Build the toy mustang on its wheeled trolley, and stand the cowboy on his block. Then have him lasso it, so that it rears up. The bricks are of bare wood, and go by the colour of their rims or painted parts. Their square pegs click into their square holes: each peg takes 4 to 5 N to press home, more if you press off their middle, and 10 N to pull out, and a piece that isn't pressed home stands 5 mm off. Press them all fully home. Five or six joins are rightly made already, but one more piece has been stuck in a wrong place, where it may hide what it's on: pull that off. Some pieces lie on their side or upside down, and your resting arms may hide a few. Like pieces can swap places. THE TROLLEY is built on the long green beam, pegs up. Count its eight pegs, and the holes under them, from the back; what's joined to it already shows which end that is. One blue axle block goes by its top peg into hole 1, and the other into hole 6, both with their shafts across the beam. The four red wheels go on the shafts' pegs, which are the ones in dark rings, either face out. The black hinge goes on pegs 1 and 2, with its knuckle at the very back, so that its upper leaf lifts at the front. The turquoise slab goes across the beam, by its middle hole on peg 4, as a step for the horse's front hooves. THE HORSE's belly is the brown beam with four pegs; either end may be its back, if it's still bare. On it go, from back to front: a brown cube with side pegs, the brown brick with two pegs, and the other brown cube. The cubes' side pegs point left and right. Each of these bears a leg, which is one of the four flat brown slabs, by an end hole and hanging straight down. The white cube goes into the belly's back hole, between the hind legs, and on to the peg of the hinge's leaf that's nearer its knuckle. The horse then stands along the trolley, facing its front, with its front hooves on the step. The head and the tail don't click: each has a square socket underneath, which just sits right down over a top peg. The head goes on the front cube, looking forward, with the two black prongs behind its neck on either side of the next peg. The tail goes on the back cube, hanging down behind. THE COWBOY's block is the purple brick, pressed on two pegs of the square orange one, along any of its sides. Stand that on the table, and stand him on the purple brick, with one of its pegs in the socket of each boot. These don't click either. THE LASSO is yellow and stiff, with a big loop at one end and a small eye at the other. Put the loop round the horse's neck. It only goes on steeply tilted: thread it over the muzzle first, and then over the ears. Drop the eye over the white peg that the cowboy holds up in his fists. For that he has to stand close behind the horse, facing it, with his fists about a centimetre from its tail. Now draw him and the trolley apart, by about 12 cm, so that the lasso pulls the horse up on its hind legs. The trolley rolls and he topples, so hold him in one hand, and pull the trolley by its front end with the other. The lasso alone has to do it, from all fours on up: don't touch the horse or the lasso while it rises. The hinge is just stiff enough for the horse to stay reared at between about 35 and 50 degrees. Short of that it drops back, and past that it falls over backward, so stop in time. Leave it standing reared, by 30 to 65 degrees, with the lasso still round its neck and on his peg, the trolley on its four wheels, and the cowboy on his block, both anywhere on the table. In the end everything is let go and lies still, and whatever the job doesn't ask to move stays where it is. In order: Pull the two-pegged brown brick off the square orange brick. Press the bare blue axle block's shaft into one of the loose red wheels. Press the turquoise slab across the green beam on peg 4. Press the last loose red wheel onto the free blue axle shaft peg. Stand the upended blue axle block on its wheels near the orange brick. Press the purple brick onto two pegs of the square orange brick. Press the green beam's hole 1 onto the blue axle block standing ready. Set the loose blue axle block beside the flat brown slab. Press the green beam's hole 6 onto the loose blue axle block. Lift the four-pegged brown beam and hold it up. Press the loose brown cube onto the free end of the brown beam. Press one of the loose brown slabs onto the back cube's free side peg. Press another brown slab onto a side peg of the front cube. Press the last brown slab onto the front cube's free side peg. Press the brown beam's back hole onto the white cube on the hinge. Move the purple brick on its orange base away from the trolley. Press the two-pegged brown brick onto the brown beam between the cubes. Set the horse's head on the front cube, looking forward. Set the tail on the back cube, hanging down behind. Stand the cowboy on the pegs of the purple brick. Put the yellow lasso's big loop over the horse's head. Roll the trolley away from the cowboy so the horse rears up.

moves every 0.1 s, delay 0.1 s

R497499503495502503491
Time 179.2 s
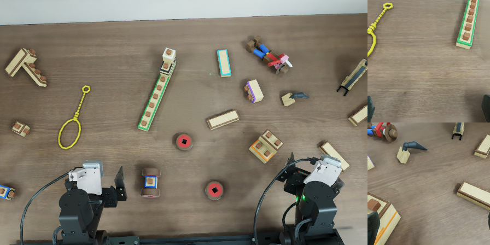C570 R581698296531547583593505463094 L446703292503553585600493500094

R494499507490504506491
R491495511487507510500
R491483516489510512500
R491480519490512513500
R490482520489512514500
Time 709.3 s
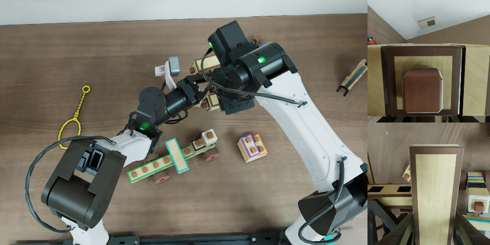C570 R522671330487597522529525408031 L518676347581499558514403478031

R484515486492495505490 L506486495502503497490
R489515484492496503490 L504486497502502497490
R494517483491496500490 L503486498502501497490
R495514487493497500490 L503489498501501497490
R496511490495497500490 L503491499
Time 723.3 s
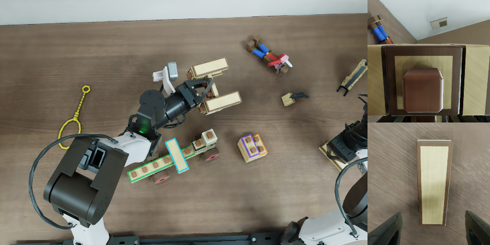C570 R609715310500600501419501441052 L516684347579506561520404482031

R500514500
R499513499
R499508499
R500506499
R500507500
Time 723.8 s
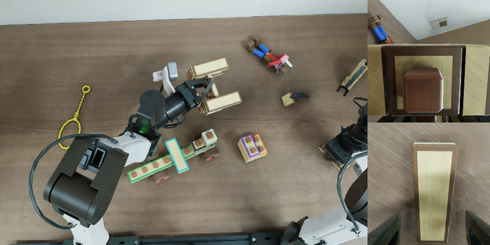C570 R609720309500600501419501441052 L516684347579506561520404482031

R500508500
R500509500
R500507500
R500504500
R499502500
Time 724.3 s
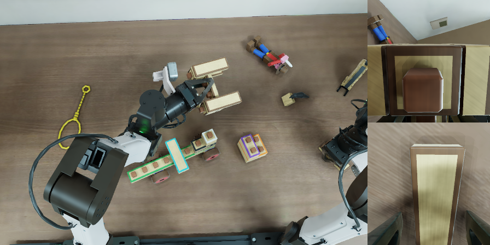C570 R609723309500600501419500441052 L516684347579506561520404482031

hold
hold
R500501500500500500460
R500500500500500500460
R500500500500500500469
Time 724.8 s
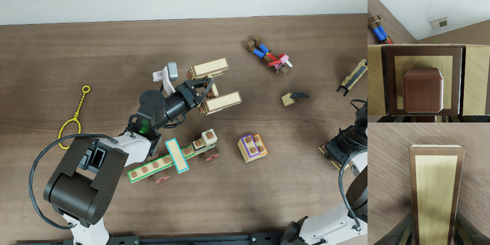C570 R609724309500600501419501441031 L516684347579506561520404482031

R500500500500500500470
R500500500500500500470
R500500500500500500470
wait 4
L501485499503500502490
L502470498505500503490
L503457497509500503490
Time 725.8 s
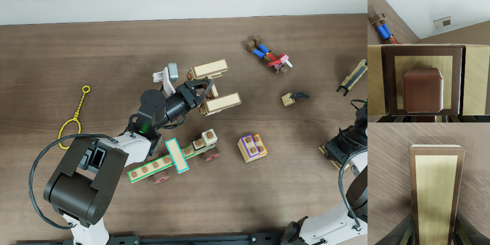C570 R609724310500600501419501441030 L516686347579510561523404486031

L506449495519501504490
L509457493525501507490
L512475489525501511490
L514483486525501513490
L512484485526501514490
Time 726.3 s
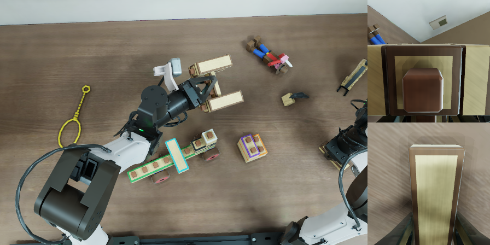C570 R609724310500600501419501441031 L518678346578507562532410470031

L510486485527500515490
L509487484527500515490
L509490482526500515490
L509491482525500516490
L509491482525500516490
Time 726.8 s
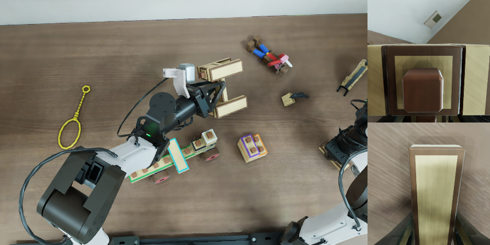C570 R609724310500600501419501441031 L523677342578504562548433444031

L508490482526500515490
L508490482526500515490
L508492482525499515490
L508492482525499515490
L508491482526500515490
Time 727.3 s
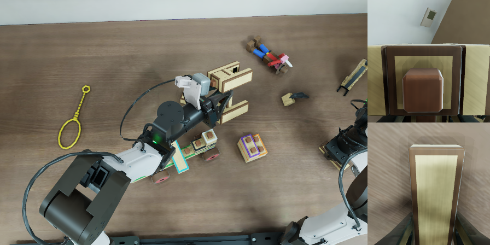C570 R609724310500600501419501441031 L527676338578502563558459429031

L507491483525500516490
L507492483525500516490
L508492482525500515490
L508492482525500515490
L508493482525500515490
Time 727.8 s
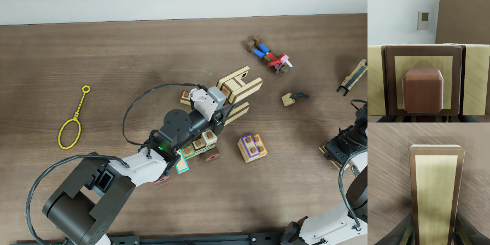C570 R609724310500600501419501441031 L531676334578499562562493422031

L507494482525499515490
L507495483525499515490
L508497483524499516490
L508498483523499516490
L508499483523500516490
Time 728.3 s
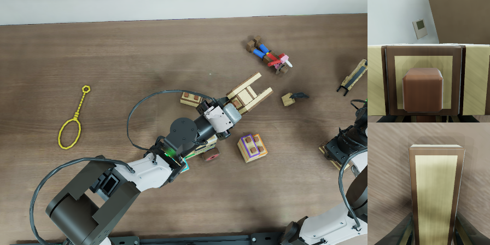C570 R609724309500600501419501441031 L535674330579496561560527425031

L507499483524500516490
R501485502501500499490 L507500483524500516490
R502471504503500499490 L508502483523499517490
R504471506504500498490 L505503486516499512490
R510458516508500495490 L505503486516500512490
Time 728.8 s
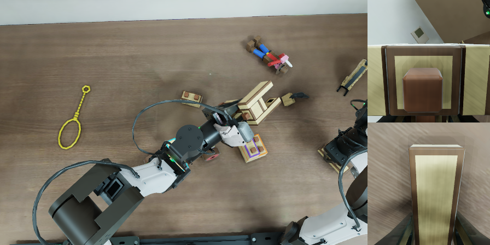C570 R607723307498600498419497442031 L539673326580494560551558437031

R511451518509500494490 L505503487516500512490
R511456517509500494490 L505503487514500510490
R509458515509500494490 L504503488511500509490
R506461510507500495490 L503504489509500507490
R506462509507500495490 L502505490507500506490
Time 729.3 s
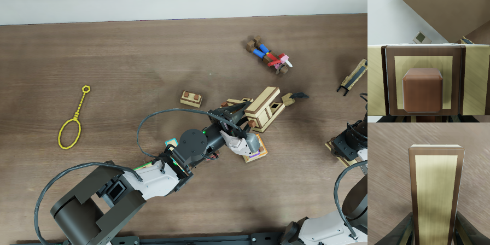C570 R608712309500600501419501442031 L541672324581494559543574449031

R507463511508500495490 L502505490506500505490
R506466510508500495490 L502505491505500505490
R505470509507500496490 L502506491504501504490
R505471509507500496490 L501506491503501503490
R505471509507500496490 L501506491502501503490
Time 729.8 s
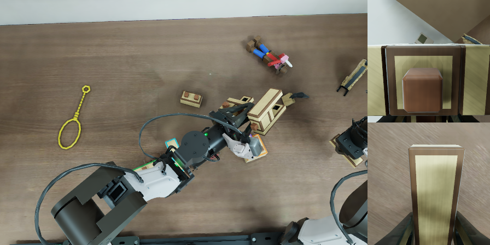C570 R609706309501600503419503442031 L541672323581493559540580455031

R505471509507500496490 L502507491502501503490
R505471509507500496490 L502507491502501503490
R505474509507500496490 L502507491
R505477508506500496490 L501507492
R504479507506500497490 L501507492
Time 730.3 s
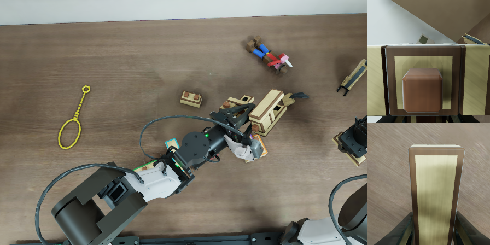C570 R609702310502600505419504442031 L542672322581493558537583459031

R505480508506500497490 L501507493
R505480508506500497490 L501507493
R504480508506499497490 L501507493
R504481508506499497490 L501507493
R504481508506499497490 L501507492
R504481508506499497490 L500507494
R504481508506500497490 L500505496
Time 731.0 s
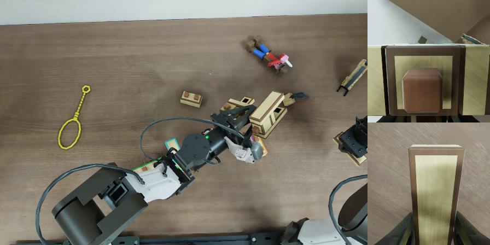C570 R609702310502600505419504442031 L542672321581493558537583458031

R504481508506500497490 L499504498
R503483506505500497490 L499503498
R502487505504499498490 L499504498
R502488505503499498490 L500504498
R502488505503499498490 L500504498
R502488505503500498490 L500504498
R502488505503500498490 L500504498
R502488505503499498490 L500504498
R502488505503499498490 L500504498
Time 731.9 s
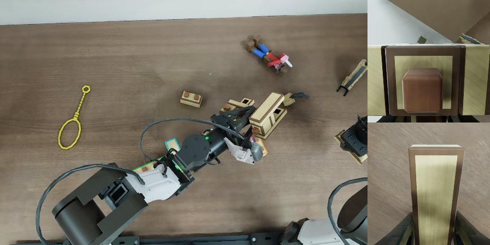C570 R609700310503600507419507442031 L542673321581493558537583458031

R502489505503499498490 L500503499
R502489505503500498490
R502489505503500498490
R502489505503499498490
R502489505503499498490
R502489505503499498490
R502489505503500498490
R501474504504500498490 L502500498504500503490
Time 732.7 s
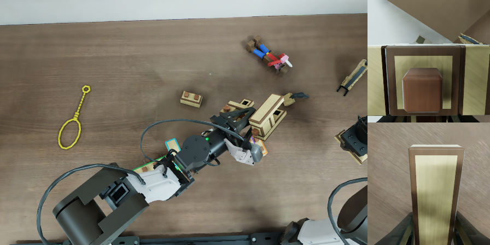C570 R610700310504600507419507442031 L542674320581494558536583458031

R500461502505499497490 L504500495508500506490
R501451503507499496490 L506500493512500509490
R501448503508499495490 L506499493514500510490
R501449502506500496490 L506499494516499511490
R500452502506500497490 L506499494516499511490
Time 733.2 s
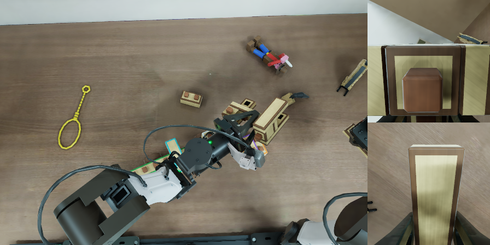C570 R609685310506599510419510442031 L544674318582494557530589467031

R500453503506499497490 L507500494516499511490
R499453501506499497490 L507500494516499511490
R499454502506498497490 L506499495516499511490
R489463503505491497490 L507497494518499512490
R480473503504483497490 L509497493521499513490
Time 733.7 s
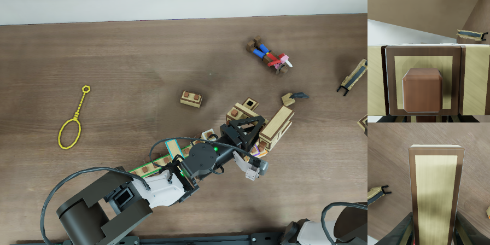C570 R608667309508599514420515443031 L546674315583495555517597484031

R471484503502477497490 L510497492522499514490
R467487504503473496490 L511497492523499515490
R465490503503472496490 L511501493524499515490
R465494501502472497490 L511506493524499515490
R464499498500472498490 L510516494519499511490
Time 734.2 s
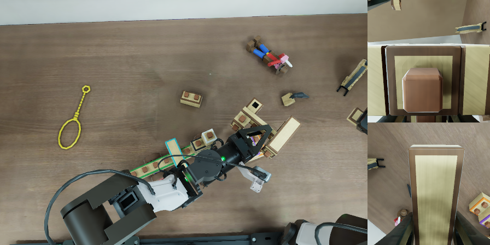C570 R598661310509598520439521424031 L550676311584496553498600509031

R464502498499471498490 L508523494513499507490
R464502498499471498490 L505519496507498505490
R463502498499471498490 L502513498503498504490
R464501498499472498490
R464502498499472498490 L500497501
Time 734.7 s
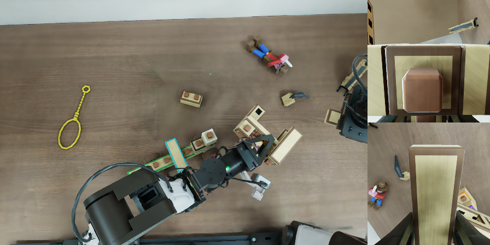C570 R585659311505597524470524408031 L552683308585497553490597522031

R464502498499472498490 L500498501
R464502497499472498490 L500498501
R465502497499472498490
R465502496500472498490 L501498500
R465502496500472498490
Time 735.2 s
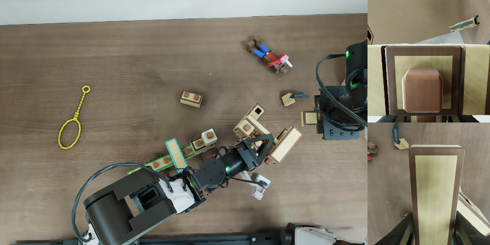C570 R571658312500597526504526403031 L552683309584496554490597523031

R465501496500472498490 L501498500
R465501497500472498490 L501498500
R465500498500472497490 L501498500
R465499499500472497490 L501498500
R466498500500472497490 L501498500
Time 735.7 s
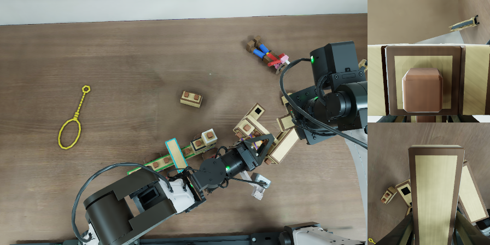C570 R558658311495597526538526411031 L552683309584496554489597523031

R466497502501472497490 L501498500
R467497503501473497490
R476498502501479498490 L500498501
R483505504500486499490 L500498501
R487510504500490500490 L500498501
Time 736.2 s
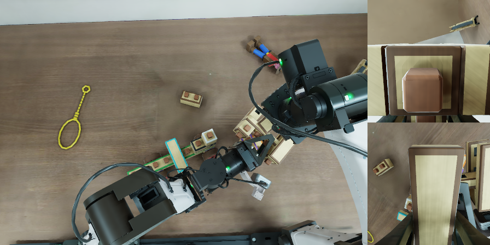C570 R547658311491597524564524427031 L552683308584496554489597523031

R487513505500491500490 L500498501
R489517502498492500490 L500498501
R490517501497493499490 L500498501
R490516501497494500490 L500498501
R490515501498494500490
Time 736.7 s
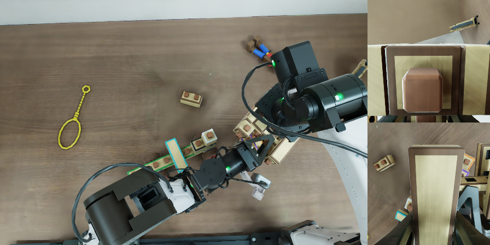C570 R545660312490596525569525432031 L552683308584496554489597523031

R490516501498494500490 L500498501
R490515500497494500490
R492512499497495500490
R493510499498496500490 L500498501
R493509499498497500490
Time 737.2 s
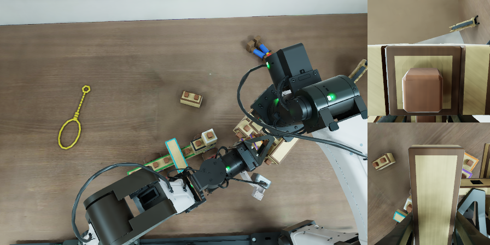C570 R543663313489596525571525434031 L552683308584496554489597523031

R494508499497497500490
R495508499498497500490
R495508499498497500490
R495508499498497500490
R495508499498497500490
R495508499498497500490
R495507499498497500490
R495507499498497500490
R496506499498498500490
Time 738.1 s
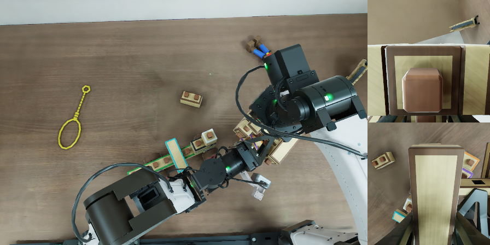C570 R543663313489596525571525434031 L552683308584496554490597523031

R496506499498498500490
R496506499498498500490
R496506499498498500490
R496506499498498500490
R497505500
R497503500
R498501500
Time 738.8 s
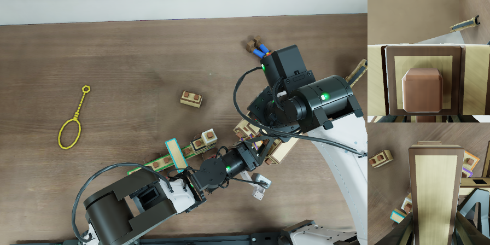C570 R542665313489597523572524435031 L552683308584496554490597523031

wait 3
R498504501
R497507501 L499500500
R497509501
R497508500
R498507500
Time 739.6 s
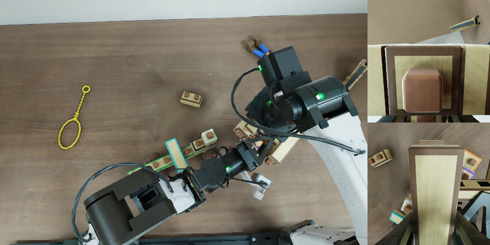C570 R541667314489597523573524436031 L552683308584496554490597523031

R498508500
R498507500
R499504500
hold
hold
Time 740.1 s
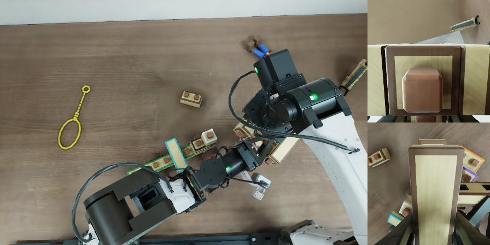C570 R541670314489597523573523436031 L552683308584496554490597523031

hold
R499502500499500500490
R499505501
R499506501498500499490
R499508501497500499490
R499508502496500499490
R500507501497500499490
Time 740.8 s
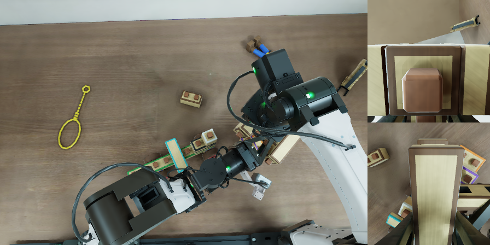C570 R540671315489597521573522436031 L552683308584496554490597523031

R500504501
R500502500
R500502500
R500502500
R501502500
R501502500
R500502500
R501502500
R501502500
R501502500
R501502500
R501502500
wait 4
R502506500499501499490 L502488497503501498490
R502510500 L503480496505502496490
R502513499499501498490 L504474495507502495490
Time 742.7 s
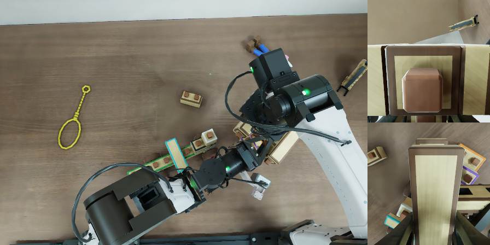C570 R540673315490598519574521435031 L552683309584496554489597523031

R503513498499500497490 L504470495508503494490
R504513498498501497490 L505465494510503494490
R505512497498501497490 L506464494511503494490
R505513497497501496490 L506461493512503493490
R505513497497501496490 L506457493513504493490
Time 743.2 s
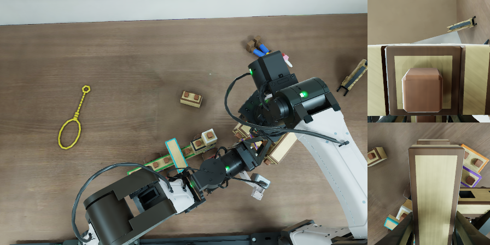C570 R540675315489597520573522436031 L552684309584497554489597521031

R505514497496501496490 L507454492514504492490
R506515497496501495490 L507451491515504491490
R506516497496501495490 L507448490516504491490
R506517497496501495490 L507448490516504491490
R506516497496501495490 L507448490516504491490
R506516497496501495490 L507448490516504491490
R506516497495501495490 L507448490516504491490
R506517497495501495490 L507450491515504491490
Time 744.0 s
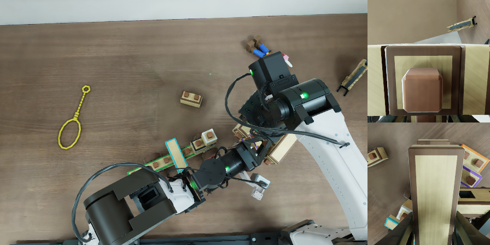C570 R540674315488597521573523436031 L552684308584497554489597522031

R506518498495501495490 L507453491513504492490
R506519498494501495490 L507457492511504492490
R506520498494501495490 L507457492511504492490
R506520498494501495490 L507457492511504492490
R504514498496501496490 L504472495507502495490
R502510498497500497490 L501487498503501498490
R502506499498500498490 L499497499500500500490
R501503500499501499490 L496511502497498502490
R499500501500500500490 L493525504493497505490
R498496501501500501490 L491535506490496507490
R498497501501500501514 L491534506491496506490
R498497501501500501512 L491533505491496506490
R498497501501500501510 L491533505491496506490
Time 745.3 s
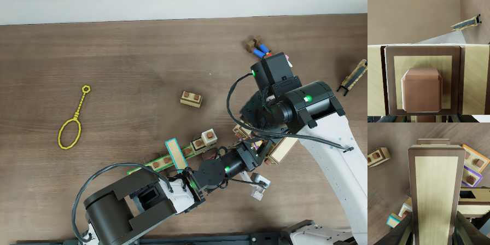C570 R540673315488597523573524437036 L552682308584494554491596525031

R499497500 L491537506489496508490
R500497500 L491538506489496508490
R499497500 L491537506489496508490
R499497500 L491537506490496508490
R499497500 L491537506490496508490
R500497500 L491537506489496508490
R499497500 L491537506489496508490
R499497500 L483526501489496507490
R499497500 L475514495489496507490
R500497501 L468503491490496507490
R503497502 L475503495492496504490
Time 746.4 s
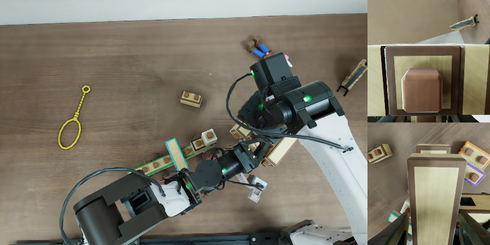C570 R538673314485596522574526437041 L549682306584499554486596523031

R505498503502502498500 L475492495494496501490
R509500505502503496500 L474483493495496500490
R509501506502503495500 L469474490495496499490
R515502508502504493500 L476474494497496496490
R514503504501504494500 L474489499494494500490
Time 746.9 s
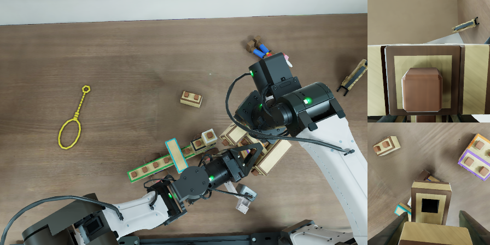C570 R535671314480595523573530439042 L542670298587499550488596523031

R515506501499503493500 L470505505492490505490
R515506501499503492500 L464494501493490504490
R516506502500504492500 L471494507495489501490
R517507502500504491500 L470485509496488499490
R519508502499504491500 L467478510496486499490
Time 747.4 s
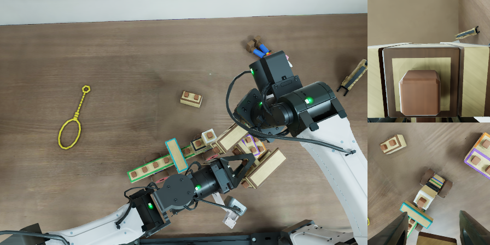C570 R534670315477594524573533440042 L535665291589505546485597520031

R519508502499504491500 L464471509496485498490
R518509502499504491500 L466472512491482496490
R520509503500505490500 L467473516486478494490
R520509503499505490500 L471474522481475492490
R519509502499504491500 L474481528478472493490
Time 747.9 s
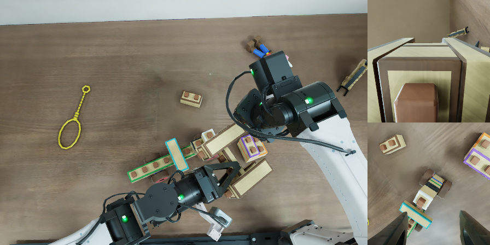C570 R535671315480595523573530439042 L525655286587508550484598513031

R512490499502502496500 L480522525468475502490
R510474494505501499500 L487554522462478508490
R509460494508500500500 L488553520462478507490
R507448498512500503500 L486541519464478504490
R507461494516496506500 L485537518465478503490
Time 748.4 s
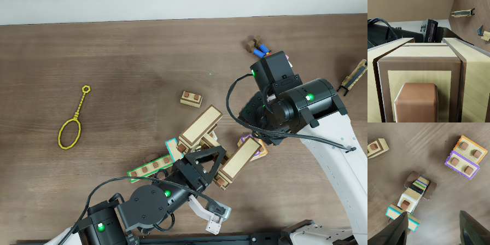C570 R539669312486597519574524437042 L516646289576516563490599487031

R508481488518492508500 L485539517465478503490
R507503482517489509532 L486542517465477504490
R504518478514486509532 L486543517465477505490
R502526479513485509515 L485543516465477506490
R500527479512483509500 L483541516465476505490
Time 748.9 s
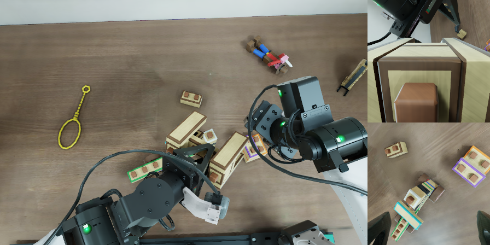C570 R542669308474589538576543451074 L511646289568535564495590456031

R499528478511483509500 L484540515466476505490
R498529478511483510500 L485540514466477505490
R496519483509486508500 L490541512472481506490
R495515484511485508500 L490541511472482506490
R495514485514484510500 L487543509469481508490
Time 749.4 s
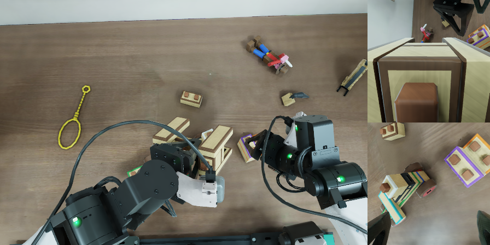C570 R544684300459580543577556470074 L506646291559552562507573432031

R496509487511488508500 L484543509466480508490
R492499492508490505500 L485541508465479507490
R491490499507493504500 L485540507465479507490
R495493499504496503500 L485540506464479507490
R496494499504497502500 L485540506464479507490
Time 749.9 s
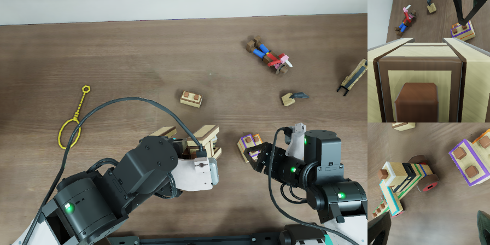C570 R544687297451575545576562481074 L500647292551567554517553417031

R497494499503498502500 L484540505464479507490
R497495500503498502500 L485539504463479507490
R497494500503498502500 L484539503462480508490
R497494500503498502500 L497546513464481510490
R498494500503499502500 L508553523466483512490
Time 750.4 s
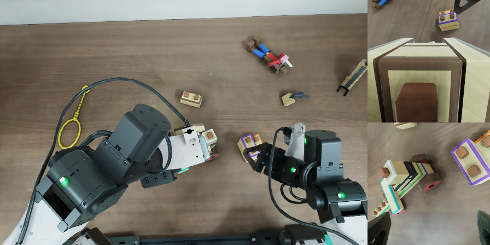C570 R544687297450574545576562482074 L496648294545580538532525409031

R498494500503499502500 L508553520470486513490
R498495500503499502500 L507557520473487515490
R498494500503499502500 L509554520476488515490
R498495500503499502500 L511554523478489516490
R498494500503499502500 L505554517478489516490
